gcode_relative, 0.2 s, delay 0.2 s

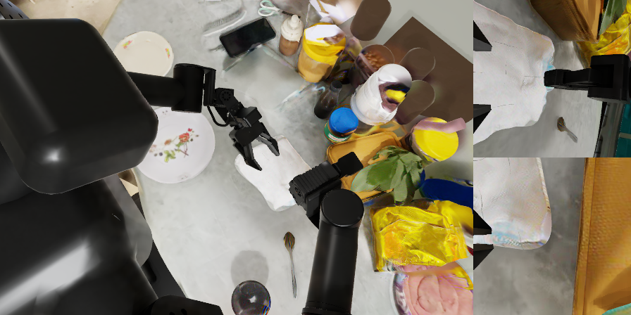R 379 -156 29, 2 0 -100, -9 -100 0, 9. L 366 -19 22, 10 -88 -46, -99 -11 0, 57. Camera 139 -203 978, 16 24 -96, 82 -57 0

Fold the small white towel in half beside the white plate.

T1 G91 G1 X-14.6 Y4.9 Z13.7 A0.3 B-1.2 C0.7 S0.0
T2 G91 G1 X-13.2 Y-2.9 Z-0.4 A0.0 B0.0 C0.0 S55.9
